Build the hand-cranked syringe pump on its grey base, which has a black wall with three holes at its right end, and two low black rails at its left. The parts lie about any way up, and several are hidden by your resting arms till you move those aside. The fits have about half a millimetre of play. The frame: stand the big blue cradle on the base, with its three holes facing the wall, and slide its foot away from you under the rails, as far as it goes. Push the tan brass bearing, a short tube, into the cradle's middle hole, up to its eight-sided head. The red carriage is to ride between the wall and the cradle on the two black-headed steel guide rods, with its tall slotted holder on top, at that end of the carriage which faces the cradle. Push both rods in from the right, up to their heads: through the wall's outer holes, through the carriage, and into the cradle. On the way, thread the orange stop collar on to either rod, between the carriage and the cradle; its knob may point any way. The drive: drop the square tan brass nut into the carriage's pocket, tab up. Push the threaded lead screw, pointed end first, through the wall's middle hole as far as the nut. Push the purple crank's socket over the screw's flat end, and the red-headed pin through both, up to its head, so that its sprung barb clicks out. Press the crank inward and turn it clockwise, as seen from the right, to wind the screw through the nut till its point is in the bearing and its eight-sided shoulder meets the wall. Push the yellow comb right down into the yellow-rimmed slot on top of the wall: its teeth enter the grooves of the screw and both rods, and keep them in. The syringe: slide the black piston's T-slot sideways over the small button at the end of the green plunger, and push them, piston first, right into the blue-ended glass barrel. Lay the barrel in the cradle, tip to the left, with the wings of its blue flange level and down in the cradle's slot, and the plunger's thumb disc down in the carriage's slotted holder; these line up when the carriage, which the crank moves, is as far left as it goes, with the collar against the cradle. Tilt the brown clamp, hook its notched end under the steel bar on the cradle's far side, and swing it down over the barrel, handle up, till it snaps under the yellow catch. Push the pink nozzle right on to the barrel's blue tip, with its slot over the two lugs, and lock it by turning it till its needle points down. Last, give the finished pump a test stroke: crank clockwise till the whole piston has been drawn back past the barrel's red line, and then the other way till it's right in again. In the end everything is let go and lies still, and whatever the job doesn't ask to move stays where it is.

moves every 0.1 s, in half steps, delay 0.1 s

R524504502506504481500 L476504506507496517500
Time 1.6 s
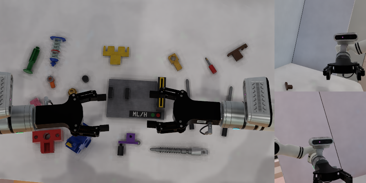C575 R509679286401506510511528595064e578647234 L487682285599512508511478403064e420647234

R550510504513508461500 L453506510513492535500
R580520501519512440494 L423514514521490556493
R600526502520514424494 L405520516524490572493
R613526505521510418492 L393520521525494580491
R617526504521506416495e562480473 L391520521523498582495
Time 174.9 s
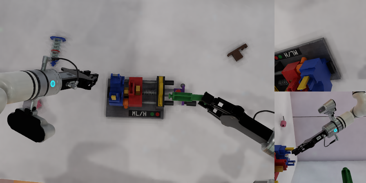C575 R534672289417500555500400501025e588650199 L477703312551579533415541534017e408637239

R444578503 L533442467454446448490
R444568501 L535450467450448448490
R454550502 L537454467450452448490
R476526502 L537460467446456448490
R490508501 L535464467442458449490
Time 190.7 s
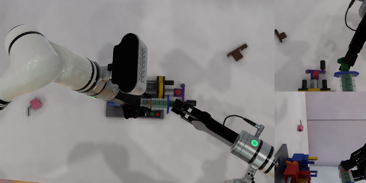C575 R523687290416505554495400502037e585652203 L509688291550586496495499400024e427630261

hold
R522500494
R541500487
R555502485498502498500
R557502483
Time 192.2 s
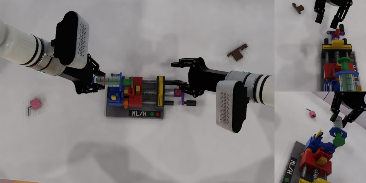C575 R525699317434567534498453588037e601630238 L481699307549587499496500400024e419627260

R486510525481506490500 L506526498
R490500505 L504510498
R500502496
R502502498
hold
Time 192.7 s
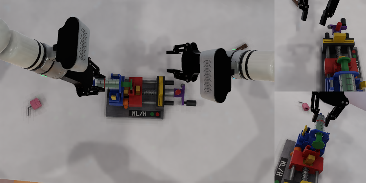C575 R523700320437572530498460592037e596626248 L482702307550587498496500400024e420629259

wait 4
L500506500500504500490
L500510500500506498490
L502508500500506498490
L504508500
L504510502
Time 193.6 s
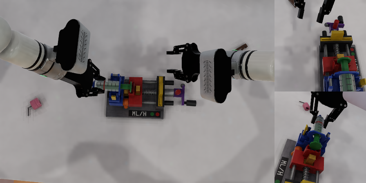C575 R523701320437572530498460592037e596626248 L482705306550587496493500400024e422629260

L502510500
L502510500
L500512500
L500512500
L500512500
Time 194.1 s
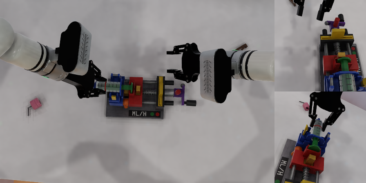C575 R523701320437572530498460592037e596626248 L482708306550586496493500400024e423630260

L500512500
L500510500
L502506500
hold
hold
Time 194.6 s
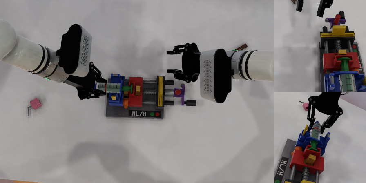C575 R523701320437572530498460592037e596626248 L482710306550586497493500400024e424630260

hold
hold
L500500500500500500514
L500500500500500500510
L500500500500500500507
hold
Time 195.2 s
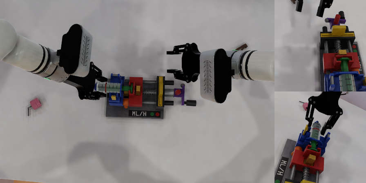C575 R523701320437572530498460592037e597626247 L482710306550586497493500400033e423630260

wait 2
R524502498496512502500 L500478500
R550502494490524505500 L500458500
R591506488486540505500 L492436503
R613506487483550507500 L488424503
R631510483483556509500 L484434503
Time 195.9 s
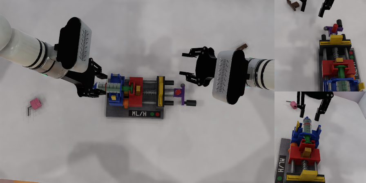C575 R538701317443573538524471593037e605625238 L482698306550586496493500400033e421628260

R633506483483560511500 L480452504
R635506481483560513500 L478488502
R633506483487560515500e529500417 L482516503
R627506482488558519500e519506418 L488520501
R623508478490554519500 L496508500
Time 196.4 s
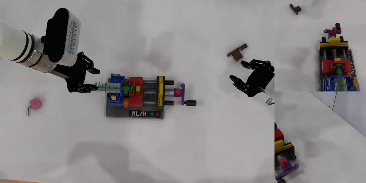C575 R571703312457572554571490570037e615622220 L478695307550586496492500400033e418625261

R597504484491546517500
R575504490495534512500
R538500497499518508500
R514500499498506504500
hold
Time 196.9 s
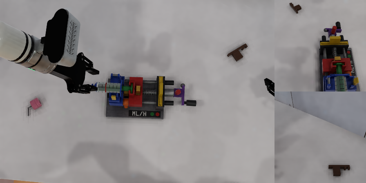C575 R586703310464571561586500551037e617623210 L478695307550586496492500400033e418625260

R498498504
R498498504
R498498504
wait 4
R488494521
R477486540
R463502563
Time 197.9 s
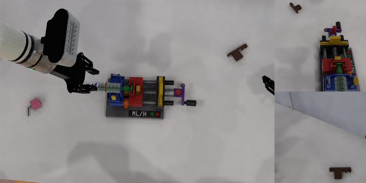C575 R583702314464571561587502550037e615624215 L478695307550586496493500400033e418625260

R460526578
R454558570502498498493
R457580558502498500493
R463586537498500502495
R462574529
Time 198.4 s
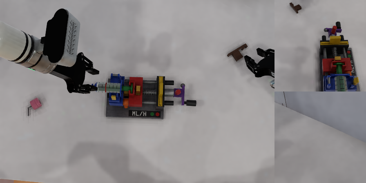C575 R577717330466571561587498550031e604632230 L478695307550586496493500400033e418625260

R472554520
R475538514
R485516507500500502478
R488502503500500502478
R498498500502498500486
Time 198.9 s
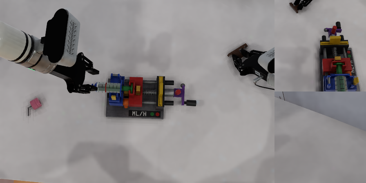C575 R573725333465571561587500550019e593638238 L478695307550586497493500400033e418625260

R502502498500500500491
R500502498500500500491
R500502498500500500491
hold
hold
